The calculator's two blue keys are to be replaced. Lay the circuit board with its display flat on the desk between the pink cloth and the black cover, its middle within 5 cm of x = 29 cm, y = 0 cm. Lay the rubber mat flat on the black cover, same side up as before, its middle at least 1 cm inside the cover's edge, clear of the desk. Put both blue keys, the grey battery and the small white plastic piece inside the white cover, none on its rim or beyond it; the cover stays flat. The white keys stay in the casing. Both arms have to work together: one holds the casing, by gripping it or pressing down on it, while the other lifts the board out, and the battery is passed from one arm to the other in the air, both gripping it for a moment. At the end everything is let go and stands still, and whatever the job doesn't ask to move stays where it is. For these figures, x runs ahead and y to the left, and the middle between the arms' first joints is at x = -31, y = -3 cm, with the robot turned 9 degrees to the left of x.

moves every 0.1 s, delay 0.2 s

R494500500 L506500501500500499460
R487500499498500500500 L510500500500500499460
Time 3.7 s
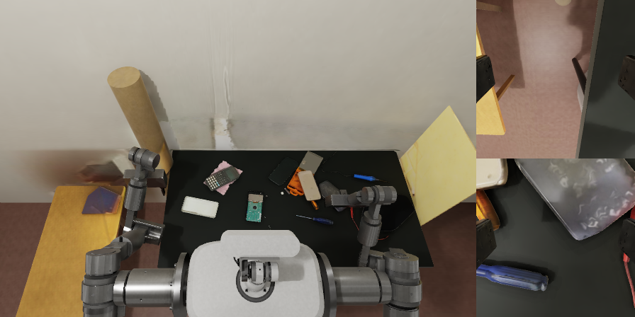C559 R619814380500596529600501499094e632799314 L405813396499600496600501501094e401785343

R472499498497501500500 L526500501500501498460
R460499498496501500500 L539500502500502497460
R447499498495501500500 L552499503500502495460
R439497498495502500500 L559498504500502493480
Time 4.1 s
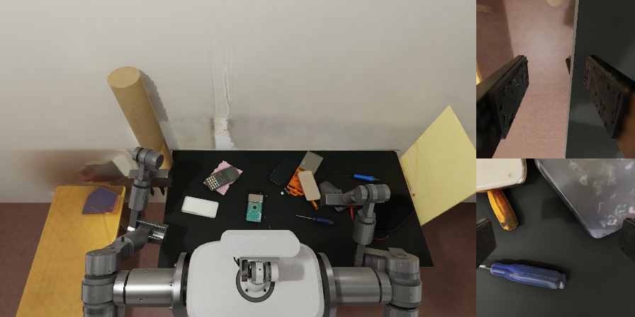C559 R609813380500596526600500498094e625798317 L416813397504600497600496500020e408785343

R436497498495501501500e456492521 L562499504500502493500
R436497497494501501500e456491519 L561499504500502494500e526496503
R437497497494501500500 L561499505500502494500e521495504
R436497498495501500500 L561499505500503493500
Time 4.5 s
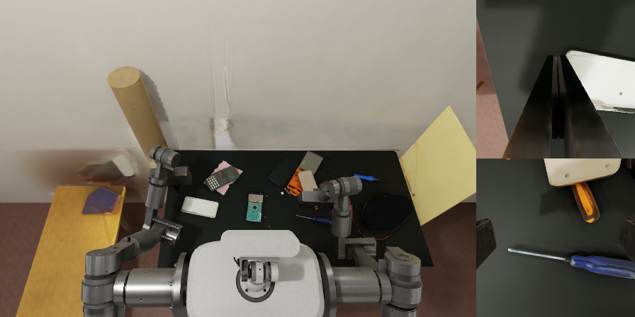C559 R584813379500598519600501494094e607796325 L443812399514599497599486498000e422784344

R436497497495502500500 L562499504500503493500
R436496497494502500500 L561499504500502494500
R437496497494501500500 L561499505500502494500e513492506
R437497497495501500500 L561499505500502493500e506491509
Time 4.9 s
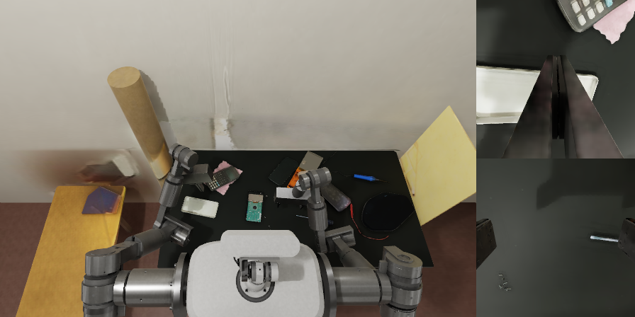C559 R557812378500599510600501490094e587790329 L470812401525597496597475495000e432781346

R441498496495501500500 L559499505500503494500
R446499496495501501500e470480507 L560499505500503494500
R456505497496501501500e482486507 L561499505500502494500e514487509
R465511499497500500500 L561499505500502494500e509485511
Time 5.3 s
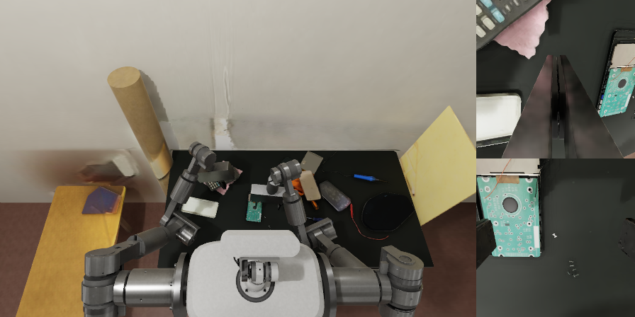C559 R532812378500600503599501487094e571784330 L496811403535594496593465492000e440777348

R481517499 L556502505500503494500
R494519498 L551505505500502494500
R500515498e513505504 L539513503500501496500e504491507
R500510498e515503509 L528521502500501498500e495494508
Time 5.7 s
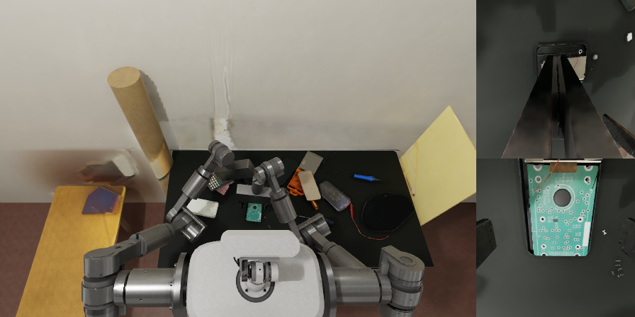C559 R523817378499600501599501487094e567781331 L522811405544590494589455490000e445771351

R502504500 L510526501
L500525501
L497519500e484502505
Re508498509 L496513499e480499509
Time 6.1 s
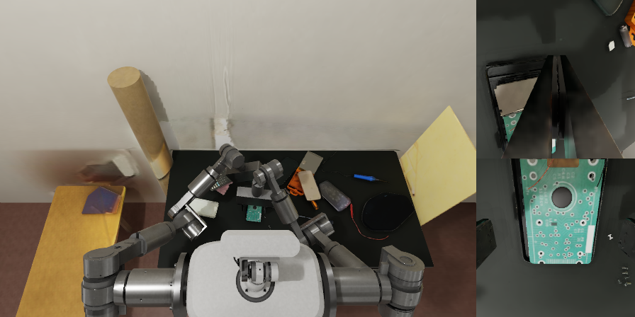C559 R523820377499600501599501487094e571782332 L531818406547588494587453489000e446769353

Re508498509 L495508500
L496504500
L496503500
L496503500
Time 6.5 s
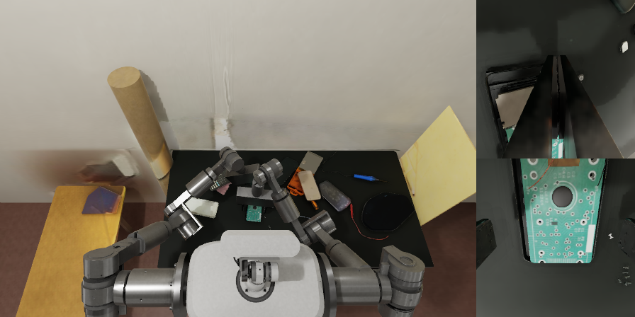C559 R523820377499600501599501487094e572782334 L530821405547588494587453489000e442769355

L497503500
L498502500
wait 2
R501504498500500499486 L501505498
R502508495499500499486 L503508497
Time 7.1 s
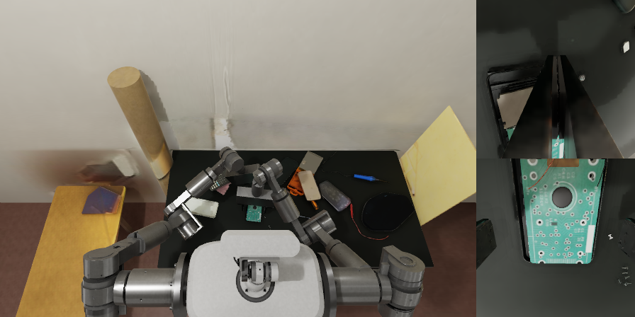C559 R523820377499600501599501487094e572782334 L530821405546588494588453489000e442769355

R502511496499500499495 L502509497e489499505
R502514497e510504501 L501510496e485498508
R501511498e511503504 L498509497
R501508500 L497507498
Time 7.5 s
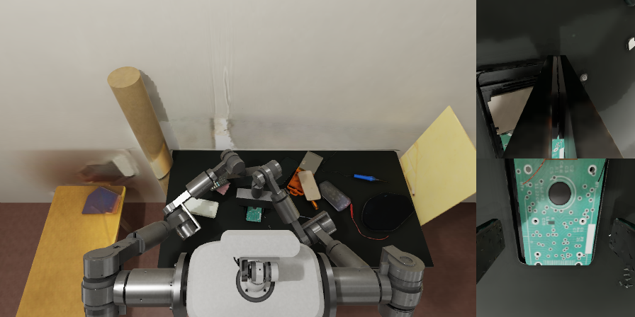C559 R524824376501600500599499487080e573783333 L531825404546588494588453489000e440770355

R500503500 L498506498
L498505498e488497506
L498503499e488496507
Re505499505 L498502501
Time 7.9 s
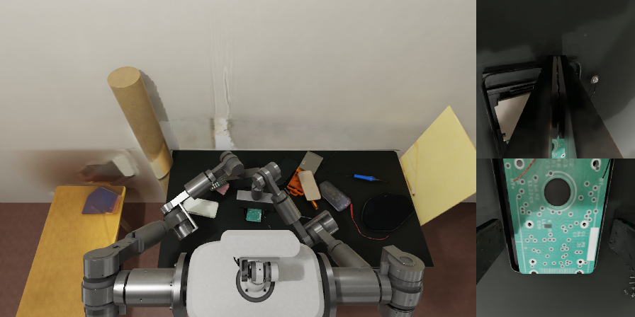C559 R524826376501600500599499487080e576784334 L531827403547588494588453489000e438770356

Re505499505
hold
hold
hold
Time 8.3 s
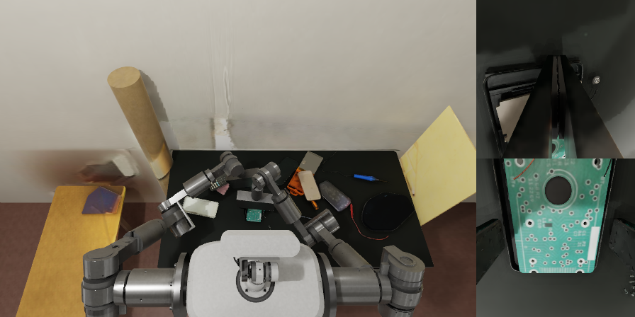C559 R524826375501600500599499487080e577784335 L530827403546588494588453489000e436769358

R500502500
R500504501
R500503500
hold
hold
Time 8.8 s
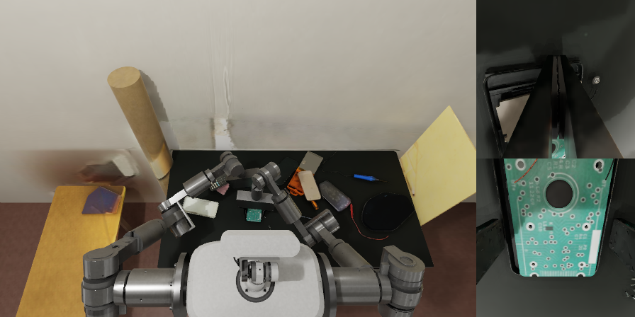C559 R524827376501600500599499487080e577784335 L530827403546588494588453489000e436769358

hold
R500500500500500500481 L499501499
R500499500500500500481 L499502498
R500500500500500500495 L499503498
L498505498
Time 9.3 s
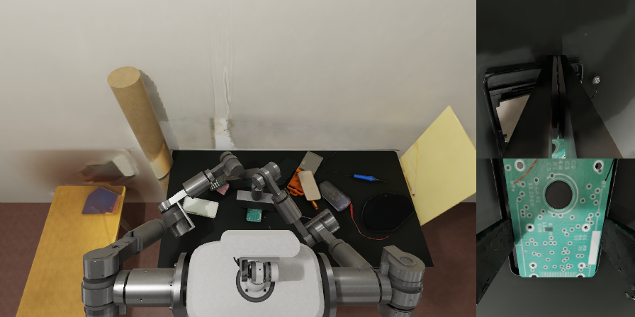C559 R524827376501600500599499487065e577784335 L530827403547588494588453488000e435769358

Re506498507 L498505498e493499502
Re508497509 L498504498e493499503
R500497501500500500507 L497504499
R500494500 L498503499
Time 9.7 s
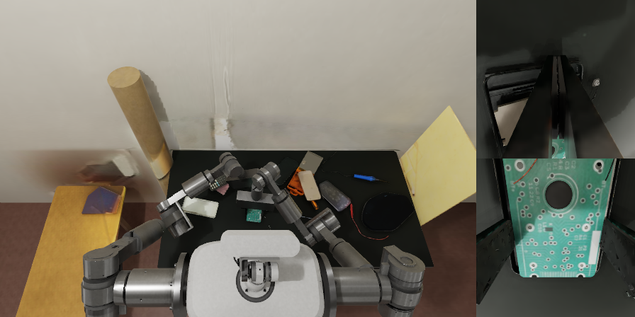C559 R524827376501600500599499487065e578784336 L531827403548588495587452488000e434769358

R500488500 L499503499
R500483500 L499503499
R500478500 L498503499
R500474500e499487515 L498503499
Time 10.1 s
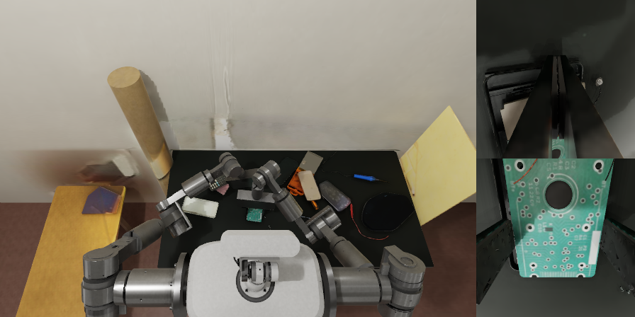C559 R525824376501600499599498486065e579782339 L531827403548588495587452488000e433769358

R499479501e501488514 L499503498
R500486501 L499503499
R500494500 L498503499
L499503498
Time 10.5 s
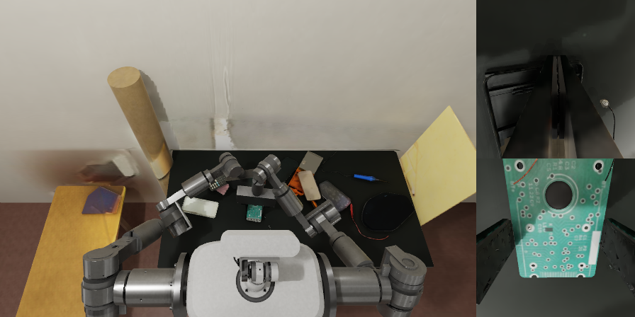C559 R524815376501600499599499486065e578778342 L531827403548588495587452488000e434769358

L499503499
L498503499
L498503499
L499503499
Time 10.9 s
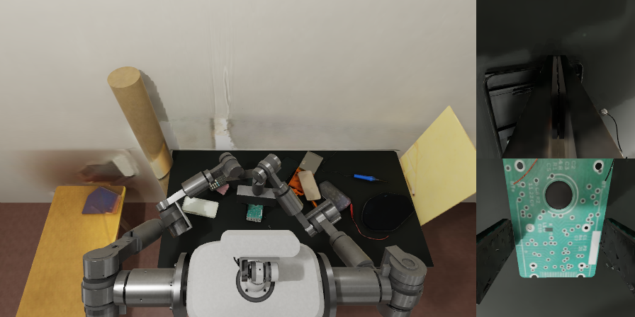C559 R525815376501600499599499486065e578778343 L531827403548588495587452488000e434768358

L499503499
L499503498
L498503499
L498503499
L499503499
L499503499
L498503499
L500498500
L502492502
L501478502
L501465502
R500500507501500500500 L489462501500500498540
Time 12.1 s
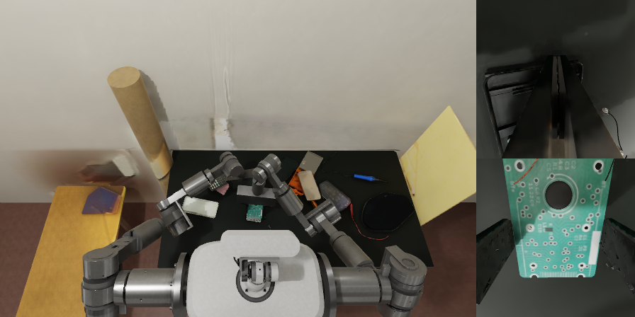C559 R525815376501600499599499486065e578777343 L529826403545589493588454489000e433767359

R501500513502499500500 L476466499500499497540
R502500529504499500500e509490514 L457476499500497495526
R504501543506499500500e510487518 L445483498500497493500
R503500528504499500500 L464494499499498497500
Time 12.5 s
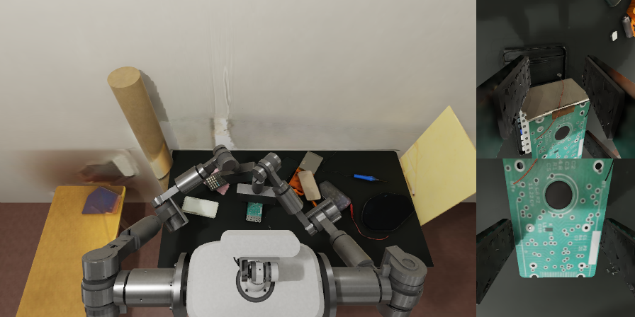C559 R524814382501600503599500487065e579776345 L521809403551586495585449489041e426767361

R501499507 L490500500
hold
hold
hold
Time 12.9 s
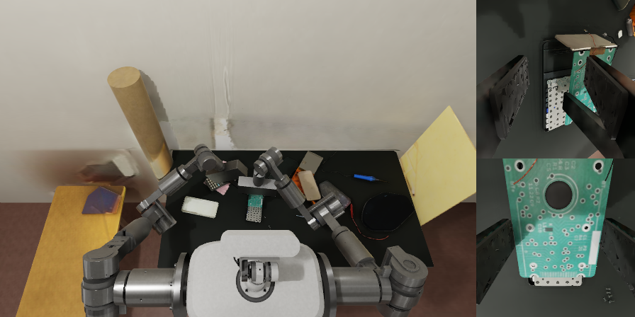C559 R526814389501600506599500488065e581774348 L511809403553585495585447492041e415770360

L494498500500500499500
L488497499
L474495498500499497500
L462492499500498495500
R501501507 L453491499499497495500
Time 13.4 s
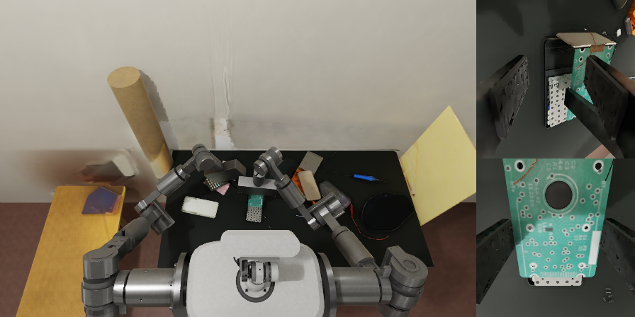C559 R526814389501600506599500488065e581773348 L507807403555583495583445492041e409771358

R501501514502500501500 L451490499499497494500
R502500530504500501500 L456491499500497495500
R504501543506499501500 L462492498500498496500e473508484
R505500553507499501500 L470494498500499497500e481507487
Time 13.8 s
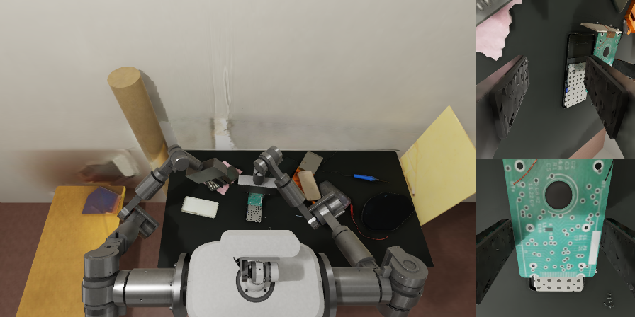C559 R525815395500600508599501489065e582771350 L487803403561579497579439496041e394775353

R506500559507499501500 L477496499500498497500
R505501555507499501500e498486509 L485498499
R504503548506499500500e495489506 L490499499
R502513530503499500500 L495499500
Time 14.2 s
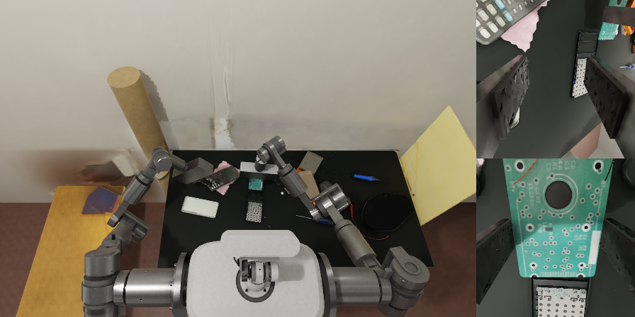C559 R528815418498598519600503491065e583766355 L477801403564576499576436497041e386777349

R501520517
R500520502497500501500
R500519491494500501500
R499515487493500501500
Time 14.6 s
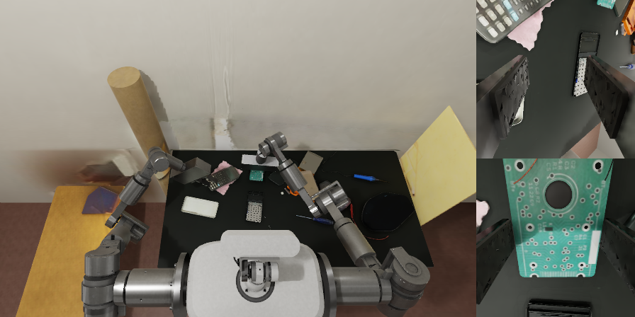C559 R529822427498598520600504492065e582764357 L476800402565576499576435497041e385777348

R499512486492500500500e491498497
R499508490492500500500e490495499
R499506494493500501500
R499502497497500501514
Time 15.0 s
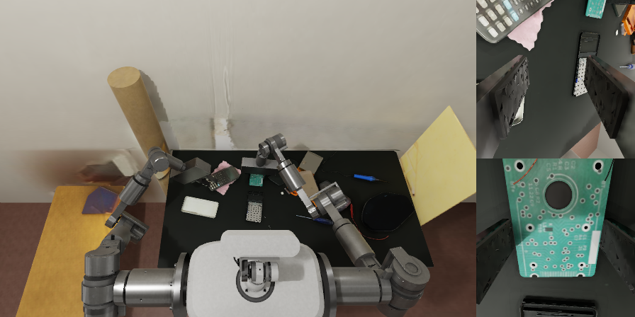C559 R528828421497600509600504492065e580763356 L476800402565576499576435497041e385777348

R500499499500500500512
hold
hold
hold
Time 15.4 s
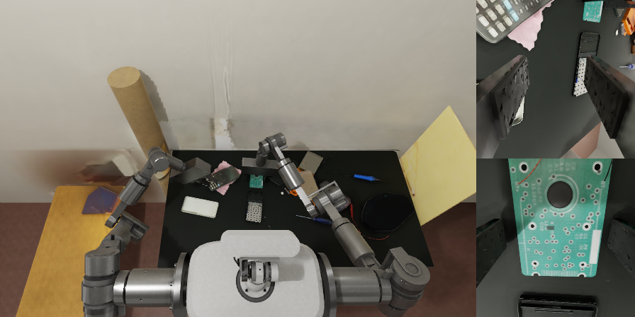C559 R529828421497600506600504492077e579762356 L476800402565576499576435497041e385777348

hold
R500493500
R500486500
R499472496
R499461493
R498471474499501500505
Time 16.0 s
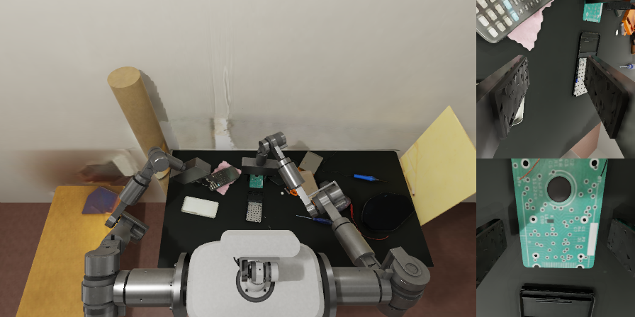C559 R529822419497600506600503492077e579762356 L476800402565576499576435497041e385777348

R497484457498501499505
R497495442
R496501434497501499500e493535468
R495503435497501499500e490532467
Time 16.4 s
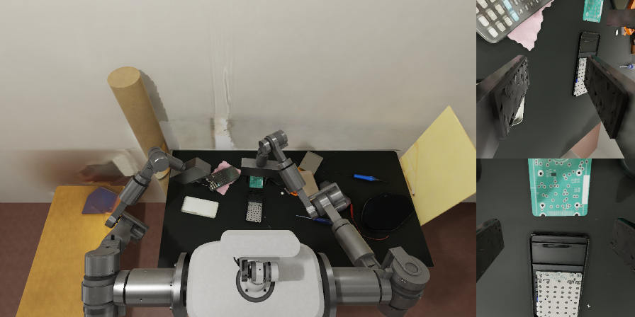C559 R527812404498600505599503490082e578767352 L476800402565576499576435497041e385777348

R495502438498501499500
R496504447
R496506455498501499500
R498514472
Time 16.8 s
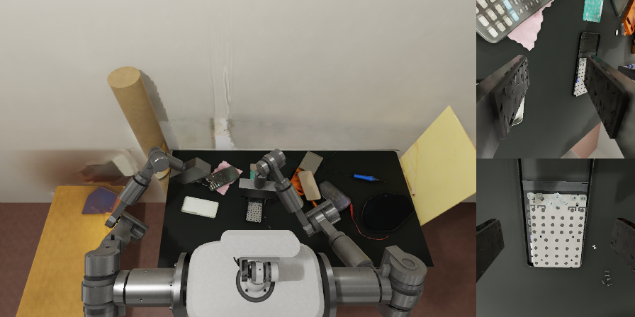C559 R525813379499600502599502489082e576778341 L476800402565576499576435497041e385777348

R499521486e510511492
R500517495e512507499
R501511499
R500505500
